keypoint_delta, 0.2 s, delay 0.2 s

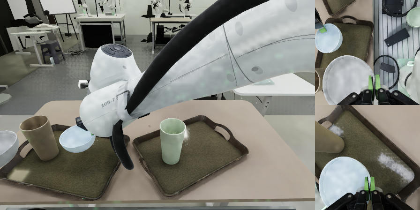R -224 415 472, -39 89 22, 80 21 56, 5. L -393 316 242, 39 90 22, 6 21 -98, 6. Camera 545, 0 54 84, 100 0 0

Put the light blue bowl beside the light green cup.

R547477513504501502495499496 L528522536502499501505501489
